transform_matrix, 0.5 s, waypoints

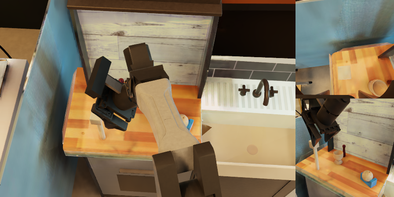R 290 175 156, 7 68 -73, 99 -15 -5, 56. Camera -128 63 1017, 48 3 -88, 5 -100 0
matrix: 0.142 0.988 0.066 0.290 0.715 -0.149 0.683 0.175 0.684 -0.050 -0.728 0.156; gripper: 0.056

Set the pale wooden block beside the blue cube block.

matrix: 0.065 0.996 0.058 0.293 0.703 -0.087 0.706 0.186 0.708 -0.005 -0.706 0.165; gripper: 0.055
